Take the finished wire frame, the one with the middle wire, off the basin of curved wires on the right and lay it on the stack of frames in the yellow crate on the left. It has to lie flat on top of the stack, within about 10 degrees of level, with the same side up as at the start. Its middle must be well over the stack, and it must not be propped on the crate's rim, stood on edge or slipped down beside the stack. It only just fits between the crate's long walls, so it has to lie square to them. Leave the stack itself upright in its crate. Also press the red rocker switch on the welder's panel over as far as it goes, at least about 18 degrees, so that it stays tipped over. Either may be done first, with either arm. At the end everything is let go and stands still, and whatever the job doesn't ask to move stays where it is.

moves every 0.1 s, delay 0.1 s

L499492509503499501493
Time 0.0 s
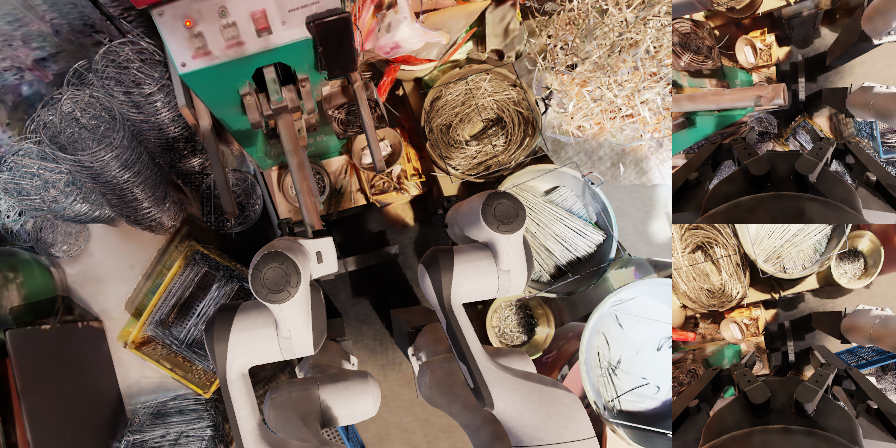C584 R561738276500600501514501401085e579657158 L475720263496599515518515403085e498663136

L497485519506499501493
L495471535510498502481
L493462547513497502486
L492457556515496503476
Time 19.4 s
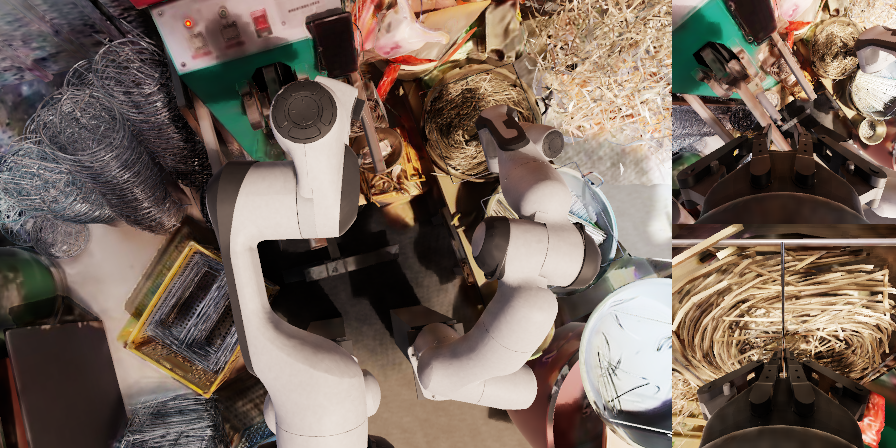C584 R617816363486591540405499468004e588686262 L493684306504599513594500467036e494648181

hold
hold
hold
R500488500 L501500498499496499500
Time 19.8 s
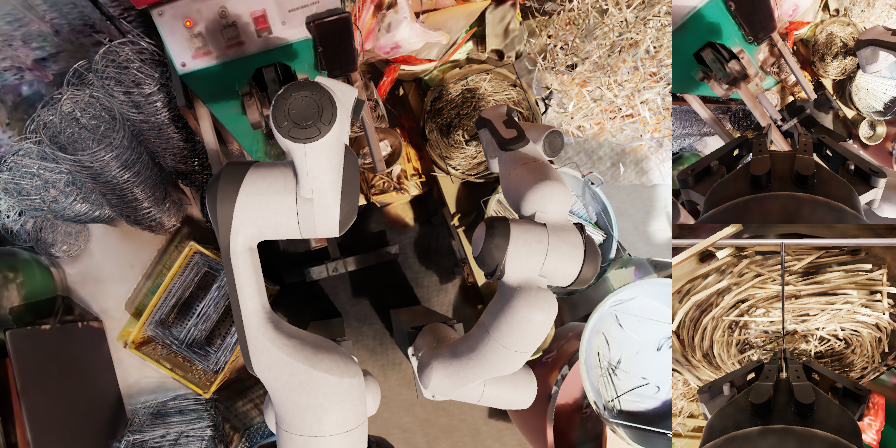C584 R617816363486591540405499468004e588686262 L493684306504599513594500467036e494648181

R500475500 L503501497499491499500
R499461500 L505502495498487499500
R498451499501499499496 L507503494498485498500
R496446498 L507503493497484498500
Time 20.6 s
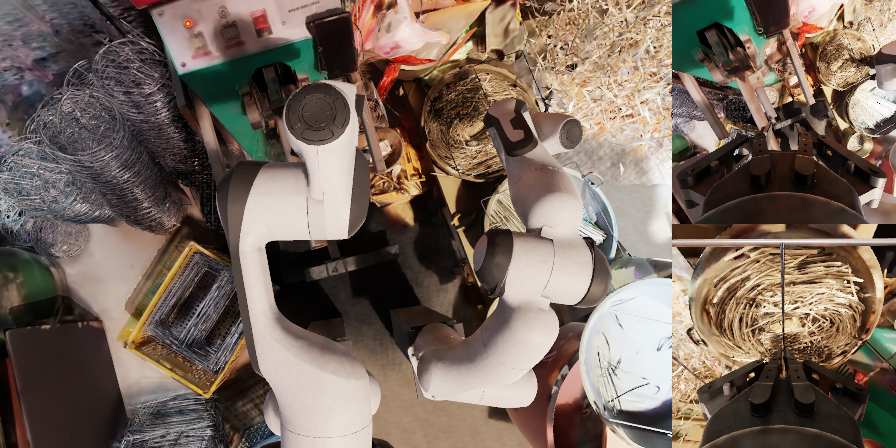C584 R617797363485591540406499467004e585675254 L497685305504599512599498488036e495648180

R493452487500494499496 L505503490496483498500
R491449485501492499496 L506503489496483498500
R490448484501491500496 L506503488495483497500
R491463487501493500496 L504501489496488498500
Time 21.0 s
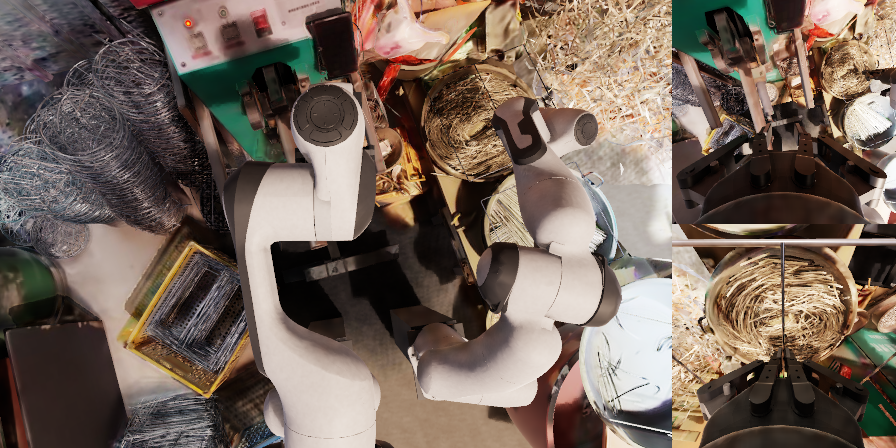C584 R616784360483591538408499461004e584668247 L498686304503599511600496505036e495648180

R492464487501493500496 L504501489496488497500
R491463486501492499496 L505501489496487497500
R490458485501490499496 L506502488495485497500
R492466489502492499496 L506502489496489497500
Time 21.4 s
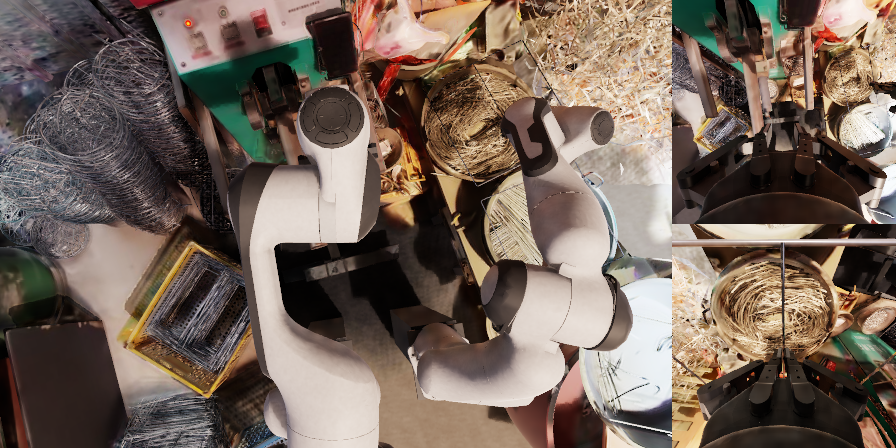C584 R615774355480591536411498454004e583662239 L499687303502599510598496518036e496648179

R492463489502492500496 L507502490496488497500
R492461488502491499496 L507502489496487496500
R491457487502489499496 L508502488495484496500
R490452486502488499496 L509502488495483495500
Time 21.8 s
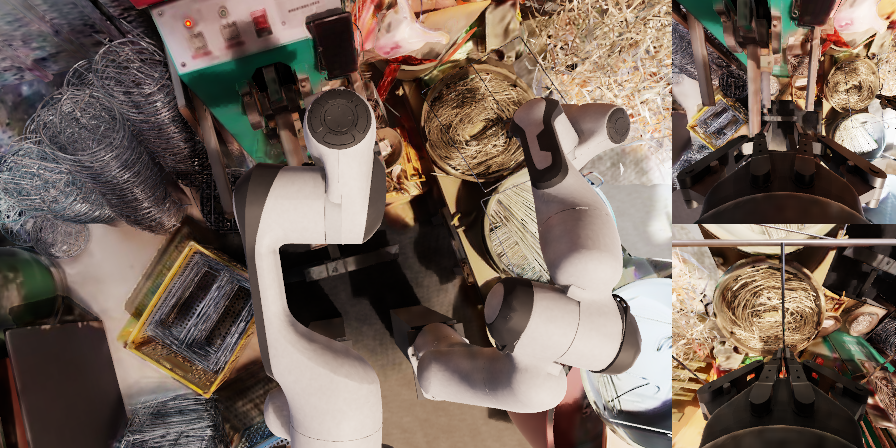C584 R613763351477591534415498448004e583658232 L501688301502600509595496531036e496648179

R490449485503488499496 L510502488495483495500
R490448485503488499496 L511501488495483494500
R492463490503490499496 L509501489496488495500
R490464489503490499496 L509501489496488495500
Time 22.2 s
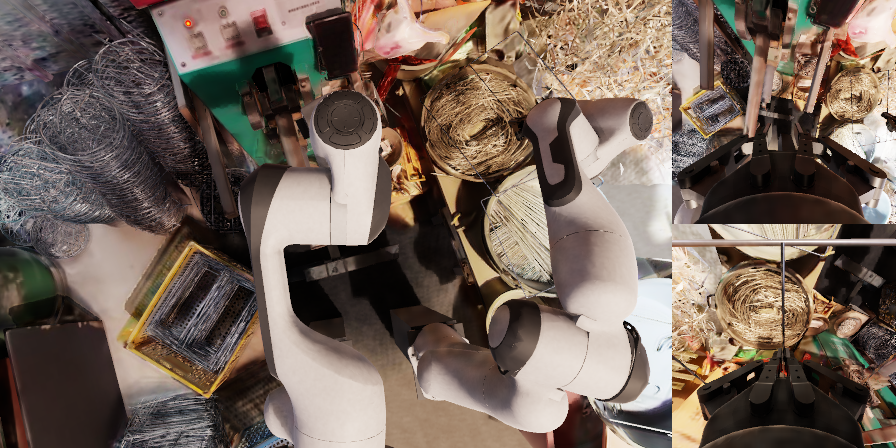C584 R610749346473591532420497440004e582654223 L502688300502600507588495547036e497648178

R489465488503489499496 L509501489496487495500
R487461486503487499496 L510501488495485494500
R490468491503489499496 L509500489496489495500
R487466490504489499496 L509501489496488495500
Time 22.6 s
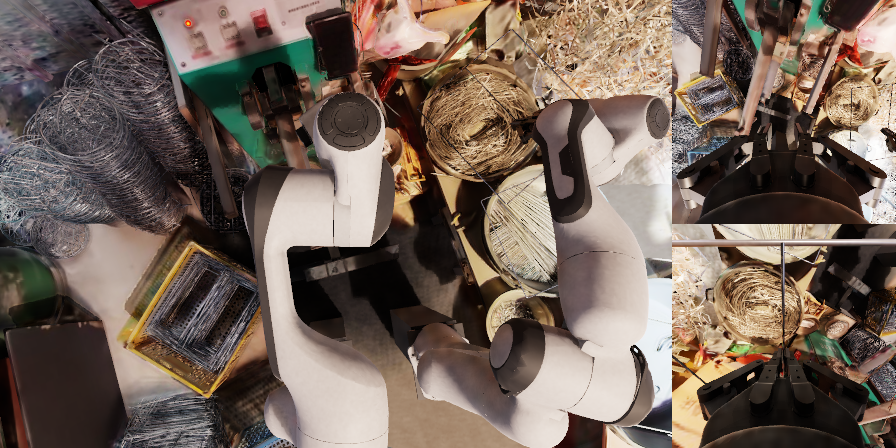C584 R607740342470591529425497434004e581652217 L504689299502600506581495558036e498649178

R485465488504488499496 L510501489496487495500
R481462485504486499496 L511501488495484494500
R484470490504489499496 L509501489496488495500
R480470488504488499496 L509500489496488495500
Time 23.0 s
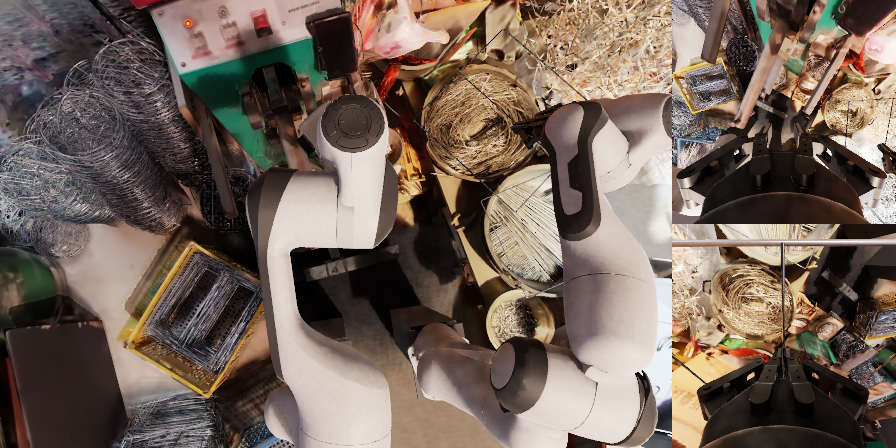C584 R604731336467591527431496428004e581650210 L505690297503600504573495568036e498649177

R476471486504487499496 L509501489496487495500
R471470482503485500496 L511501488496485494500
R466470480504484500496 L512501488495484494500
R463471478504484499496 L512501488495483494500
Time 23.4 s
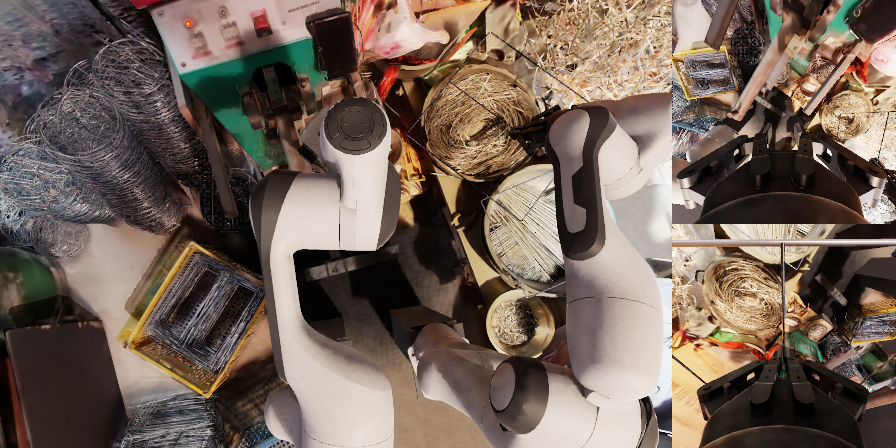C584 R597723330464591523439496421004e580649204 L507690296504600504563494578036e499649177

R461473477505484499496 L511501488495483494500
R459478476504485499496 L511501488496483494500
R458481476504485499496 L511501487496483494500
R458484475504485500496 L511501487496483494500
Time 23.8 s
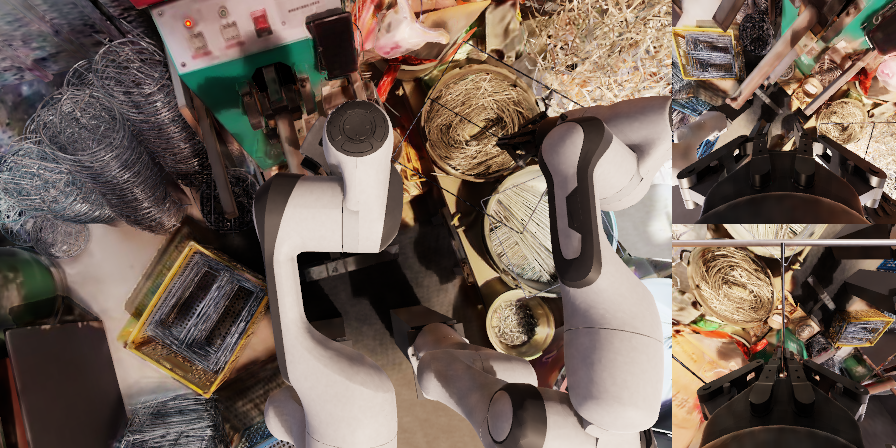C584 R587716322461590518450495414004e579648195 L509691295506600502548495587036e500649176

R469488484505488500496 L509500489496488495500
R469491485505489500496 L510500490496488495500
R467493484505488499496 L510500490496486495500
R461494480504487499496 L511500489496484495500
